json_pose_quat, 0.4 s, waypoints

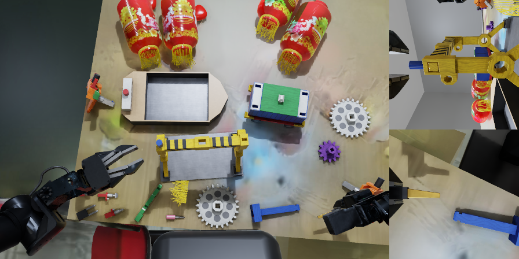R 194 -381 79, -2 15 -99, 94 34 3, 16. L 320 164 225, 44 -90 1, 90 44 1, 29. Camera 155 20 1162, 24 0 -97, 0 -100 0
{"right": {"position": [0.194, -0.381, 0.079], "rotation": [0.052, -0.570, -0.818, -0.057], "gripper": 0.016}, "left": {"position": [0.320, 0.164, 0.225], "rotation": [0.604, 0.375, 0.595, -0.374], "gripper": 0.029}}

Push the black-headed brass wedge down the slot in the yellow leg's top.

{"right": {"position": [0.233, -0.311, 0.155], "rotation": [-0.134, -0.449, -0.882, -0.052], "gripper": 0.000}, "left": {"rotation": [0.605, 0.375, 0.595, -0.374], "gripper": 0.030}}
